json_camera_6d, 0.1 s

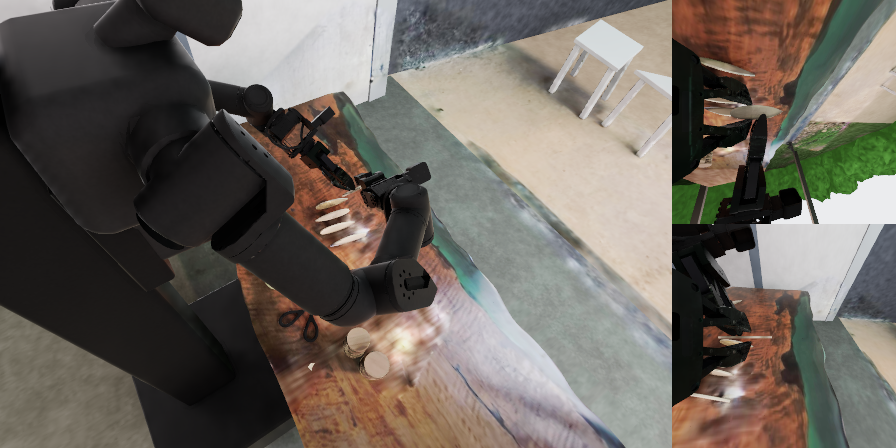R 71 -105 1102, -21 -13 97, 39 90 21, 20. L 40 -102 1103, 71 63 31, 35 6 -93, 29. Camera 960, 0 -56 -83
{"right": {"position": [0.071, -0.105, 1.102], "rotation": [0.898, -0.418, 0.140, 0.385, 0.899, 0.209], "gripper": 0.020}, "left": {"position": [0.040, -0.102, 1.103], "rotation": [0.610, -0.771, 0.183, 0.354, 0.058, -0.934], "gripper": 0.029}}

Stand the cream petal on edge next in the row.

{"right": {"position": [0.073, -0.105, 1.103], "rotation": [0.899, -0.416, 0.138, 0.384, 0.899, 0.209], "gripper": 0.000}, "left": {"position": [0.042, -0.104, 1.103], "rotation": [0.605, -0.775, 0.182, 0.354, 0.057, -0.933], "gripper": 0.018}}
